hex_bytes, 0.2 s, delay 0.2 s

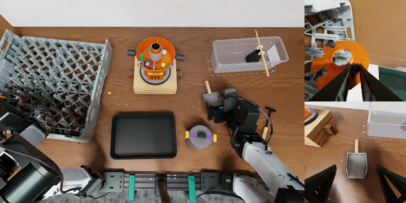R 273 720 247, -15 62 77, 98 0 19, 89. L -572 635 218, -83 26 49, -23 -97 11, 17. Camera 789, 0 94 33, 100 0 0

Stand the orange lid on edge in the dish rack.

8008008008008008000047FD8077FC7F58047FEFFF
